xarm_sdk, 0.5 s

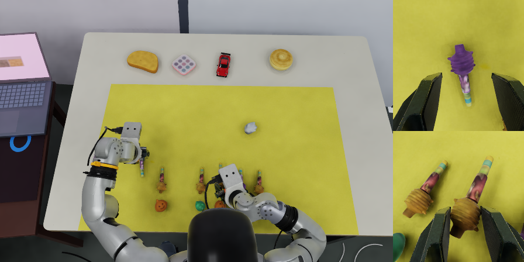R 255 -39 37, 61 32 -72, 40 -91 -7, 29. L 346 211 61, 31 -9 -95, -10 -99 6, 45. Camera -10 42 972, 43 -1 -90, -2 -100 0
right.set_servo_cartesian([255.3, -39.3, 37.3, -174.2, -43.3, 19.5])
right.set_gripper_position(307)
left.set_servo_cartesian([345.5, 210.6, 61.4, 176.4, -18.7, -4.3])
left.set_gripper_position(483)

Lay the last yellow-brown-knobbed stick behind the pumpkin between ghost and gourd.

right.set_servo_cartesian([247.5, -38.8, 23.0, -173.3, -41.4, 18.4])
right.set_gripper_position(1)
left.set_servo_cartesian([345.5, 210.5, 61.4, 176.4, -18.7, -4.3])
left.set_gripper_position(491)
